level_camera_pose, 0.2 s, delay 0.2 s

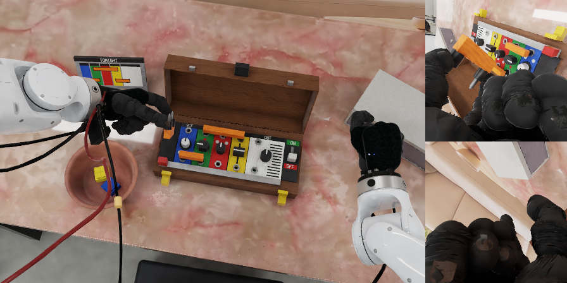R 318 771 339, 5 84 54, -9 54 -84, 32, tips 9 -123 200, 6 -169 199, 8 -122 129, 21 -120 123, 31 -118 111. L -96 750 339, 93 17 -33, 3 85 52, 50, tips -18 111 192, -17 178 196, -1 122 126, 9 123 120, 18 125 101. Camera 957, 0 93 38, 100 0 0
R579693335505584554491554416032t500500500i500500500m500500500r500500500l500500500 L476687335593517467503585552050t500500500i500500500m500500500r500500500l500500500

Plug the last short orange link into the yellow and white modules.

R569686337500589546504546411035 L491689332596490473521588543042
